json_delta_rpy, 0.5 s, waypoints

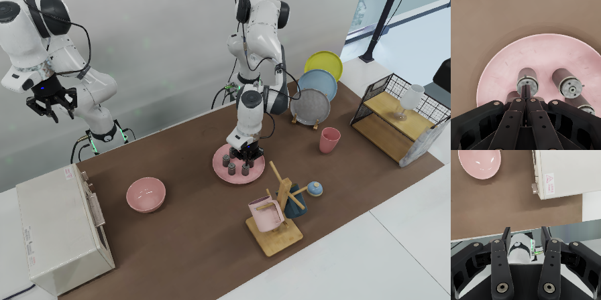R 318 -501 410, 0 0 -100, -16 -99 0, 44. L 551 50 82, 1 0 -100, -52 -85 0, 0. Camera 1169 -395 1100, -55 31 -78, 49 87 0

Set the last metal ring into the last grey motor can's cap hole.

{"right": {"position": {"x": 0.0, "y": 0.0, "z": 0.1}, "grip": 0.50}, "left": {"position": {"x": -1.6, "y": -0.7, "z": -8.3}, "rotation": {"roll": -0.3, "pitch": 0.6, "yaw": 0.0}}}
